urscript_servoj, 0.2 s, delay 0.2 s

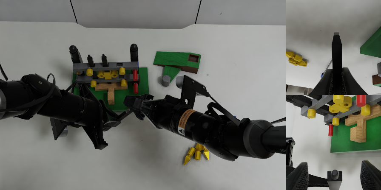R joints 40 100 -31 -20 -37 70, 282 -1 140, 51 72 -46, 12 -59 -80, 52. L joints -26 98 -42 -67 31 -81, 255 58 104, 12 -59 -80, 94 33 -10, 8. Camera 11 -14 700, 47 0 -89, 1 -100 0
servoj([0.7011, 1.7422, -0.5460, -0.3410, -0.6446, 1.2302]) # right
rq_move(123) # right
servoj([-0.4625, 1.7042, -0.7332, -1.1757, 0.5337, -1.4215]) # left
rq_move(235) # left

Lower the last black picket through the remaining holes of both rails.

servoj([0.7021, 1.7442, -0.5454, -0.3391, -0.6475, 1.2283]) # right
rq_move(255) # right
servoj([-0.4624, 1.7055, -0.7334, -1.1756, 0.5335, -1.4216]) # left
rq_move(255) # left
